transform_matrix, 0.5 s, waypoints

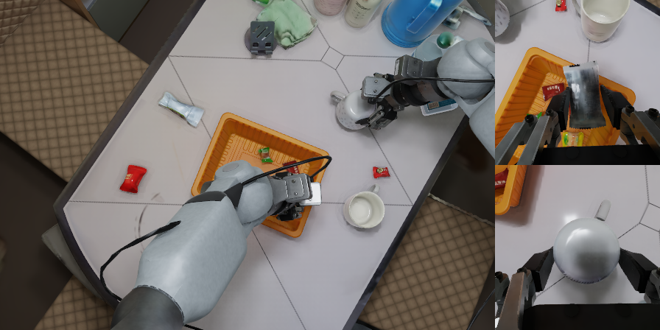R 644 -52 88, 5 34 -94, 99 -14 0, 73. L 442 89 115, 5 -40 -91, -99 -12 -1, 37. Camera 375 223 1110, 13 -2 -99, 0 -100 2
right matrix: 0.128 0.991 0.045 0.644 0.932 -0.136 0.337 -0.052 0.340 -0.001 -0.941 0.088; gripper: 0.073
left matrix: 0.105 -0.993 0.053 0.442 -0.908 -0.118 -0.403 0.089 0.406 -0.006 -0.914 0.115; gripper: 0.037

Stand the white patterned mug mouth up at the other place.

right matrix: 0.129 0.991 0.046 0.645 0.932 -0.137 0.336 -0.052 0.339 0.000 -0.941 0.089; gripper: 0.067
left matrix: -0.184 -0.980 -0.079 0.382 -0.893 0.201 -0.403 0.036 0.411 -0.003 -0.912 0.115; gripper: 0.032
